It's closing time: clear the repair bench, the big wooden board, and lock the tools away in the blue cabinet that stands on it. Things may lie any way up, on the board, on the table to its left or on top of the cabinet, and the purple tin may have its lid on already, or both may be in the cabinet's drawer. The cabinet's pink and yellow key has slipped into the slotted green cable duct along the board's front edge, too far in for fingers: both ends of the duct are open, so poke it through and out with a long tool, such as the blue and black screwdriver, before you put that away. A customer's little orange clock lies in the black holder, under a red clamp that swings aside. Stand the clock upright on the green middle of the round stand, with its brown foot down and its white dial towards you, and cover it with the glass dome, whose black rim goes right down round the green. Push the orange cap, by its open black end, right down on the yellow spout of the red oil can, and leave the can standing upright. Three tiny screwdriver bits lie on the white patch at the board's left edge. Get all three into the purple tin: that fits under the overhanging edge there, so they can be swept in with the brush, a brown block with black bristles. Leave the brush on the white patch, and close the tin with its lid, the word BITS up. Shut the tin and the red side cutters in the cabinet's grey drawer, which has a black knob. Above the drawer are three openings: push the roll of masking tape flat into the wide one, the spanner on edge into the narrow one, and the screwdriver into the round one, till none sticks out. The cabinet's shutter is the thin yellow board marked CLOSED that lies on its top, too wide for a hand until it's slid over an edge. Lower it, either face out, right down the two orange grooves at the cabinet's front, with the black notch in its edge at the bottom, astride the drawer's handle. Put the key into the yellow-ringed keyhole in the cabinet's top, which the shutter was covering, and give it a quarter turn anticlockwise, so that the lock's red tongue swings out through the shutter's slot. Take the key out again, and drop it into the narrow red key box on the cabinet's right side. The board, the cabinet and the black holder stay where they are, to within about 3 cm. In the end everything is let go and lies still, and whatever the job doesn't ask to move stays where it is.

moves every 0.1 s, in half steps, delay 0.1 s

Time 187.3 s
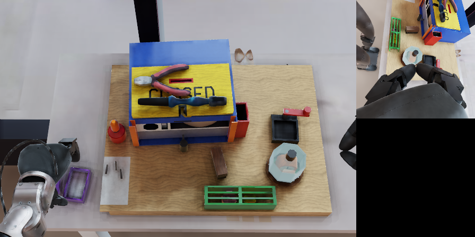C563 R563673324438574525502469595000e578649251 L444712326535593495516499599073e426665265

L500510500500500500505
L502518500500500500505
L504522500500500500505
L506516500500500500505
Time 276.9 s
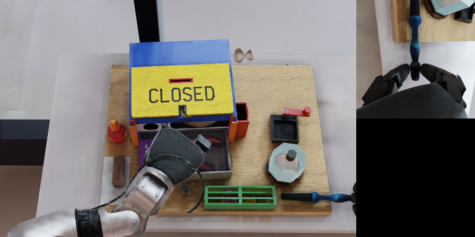C563 R579709315483586548501451587018e575660250 L497697328516596523574473561016e443669285

L501520450558542507487
L505530444556546507489
L513550443550552505500
L517568443545556507500
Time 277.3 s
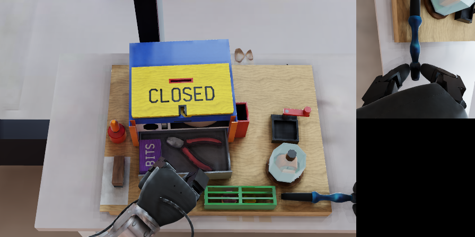C563 R579709315483586548501451587018e575660250 L497701319523584549586459530000e438672278

L510550463528538506500
L503528478512520505500
L501506490504508502500
L502504492
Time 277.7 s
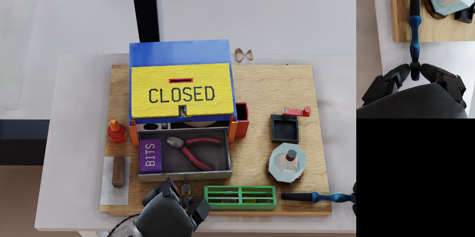C563 R579709315483586548501451587018e575660250 L499708314531576557591458506000e439675275

L500504492
L500504494
L500502494
hold
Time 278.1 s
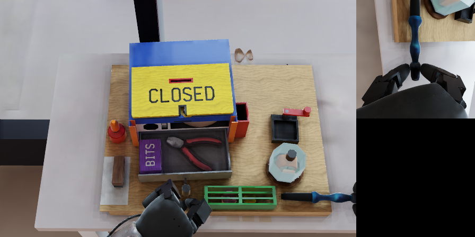C563 R579709315483586548501451587018e575660250 L499708314532576557591459504000e439675275

hold
hold
hold
L499500520
L498500540
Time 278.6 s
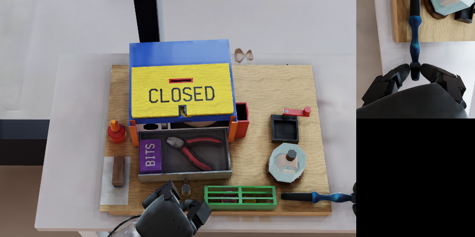C563 R579709315483586548501451587018e575660250 L499708313532576557591459503000e439675275

L495500558
L496500562
L494500562
L494498564
